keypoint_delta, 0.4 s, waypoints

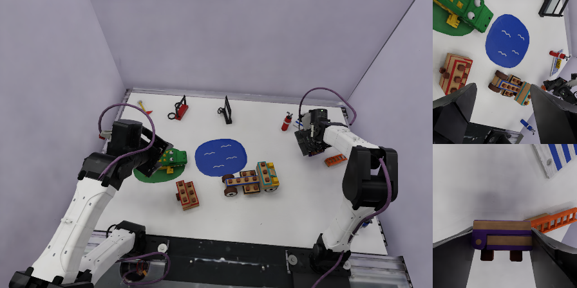R 434 814 533, 27 86 42, 91 -37 18, 63. L -153 638 388, 17 72 68, 53 -65 55, 73. Camera 882, 2 83 56, 100 -3 0

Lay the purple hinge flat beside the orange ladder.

R500497498535503429453540441 L500500500502497502498503498
